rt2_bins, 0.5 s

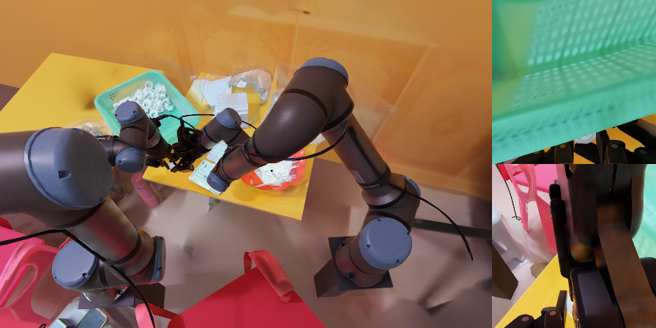R 389 216 18, -13 75 -64, 99 17 0, 37. L 387 224 32, 6 -16 -99, 34 -92 17, 26. Camera -193 -28 964, 52 -2 -86, -6 -100 -1

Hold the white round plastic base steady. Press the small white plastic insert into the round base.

0 128 128 128 128 128 128 255 128 128 129 128 128 128 187
